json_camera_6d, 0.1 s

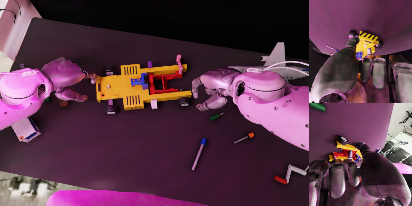R 131 -6 702, -29 50 82, 11 87 -49, 23, tips -46 -80 198, -44 -110 197, -26 -78 97, -6 -81 91, 13 -87 80. L -217 -45 755, 18 28 94, 36 -91 20, 45, tips -53 72 195, -54 126 195, -28 80 95, -8 83 91, 11 89 80. Camera 802, 0 -30 -95
{"right": {"position": [0.131, -0.006, 0.702], "rotation": [0.950, 0.051, 0.308, 0.111, 0.867, -0.486], "gripper": 0.023, "thumb": [-0.046, -0.080, 0.198], "index": [-0.044, -0.110, 0.197], "middle": [-0.026, -0.078, 0.097], "ring": [-0.006, -0.081, 0.091], "little": [0.013, -0.087, 0.080]}, "left": {"position": [-0.217, -0.045, 0.755], "rotation": [-0.916, -0.303, 0.262, 0.360, -0.910, 0.205], "gripper": 0.045, "thumb": [-0.053, 0.072, 0.195], "index": [-0.054, 0.126, 0.195], "middle": [-0.028, 0.080, 0.095], "ring": [-0.008, 0.083, 0.091], "little": [0.011, 0.089, 0.080]}}

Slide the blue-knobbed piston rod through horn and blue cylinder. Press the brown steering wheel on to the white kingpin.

{"right": {"position": [0.143, 0.019, 0.697], "rotation": [0.917, -0.188, 0.352, 0.333, 0.846, -0.416], "gripper": 0.031, "thumb": [-0.048, -0.078, 0.199], "index": [-0.045, -0.113, 0.198], "middle": [-0.026, -0.078, 0.097], "ring": [-0.006, -0.081, 0.091], "little": [0.013, -0.087, 0.080]}, "left": {"position": [-0.265, -0.029, 0.764], "rotation": [-0.846, -0.508, 0.163, 0.533, -0.822, 0.199], "gripper": 0.047, "thumb": [-0.053, 0.072, 0.195], "index": [-0.054, 0.126, 0.195], "middle": [-0.028, 0.080, 0.095], "ring": [-0.009, 0.083, 0.091], "little": [0.011, 0.089, 0.080]}}
